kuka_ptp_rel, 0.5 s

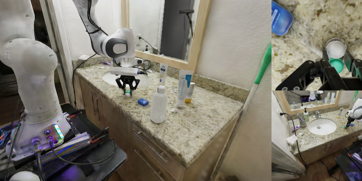R joints 8 0 -17 -155 -2 156 -38, 400 -63 15, -1 -2 -100, -50 87 -1, 35. Camera -77 -568 386, 65 61 -45, 68 -73 1

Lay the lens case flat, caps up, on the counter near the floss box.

GRIP(0.0)
